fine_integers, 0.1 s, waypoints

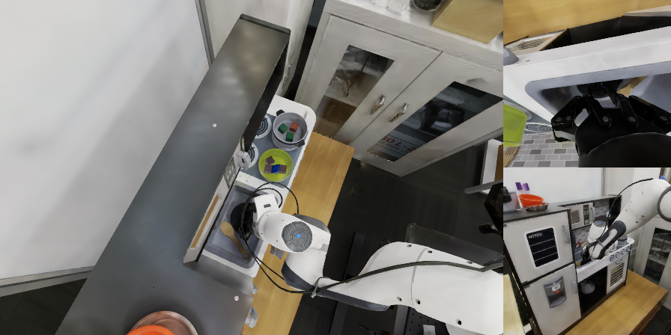R 796 -51 -36, 42 -8 -90, 20 98 0, 44. Camera 744 28 841, 11 -28 -95, -93 -36 0
79581,-5100,-3558,2710,26881,-540,4360

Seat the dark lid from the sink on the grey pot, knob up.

79485,-5112,-3300,2622,26932,-581,0
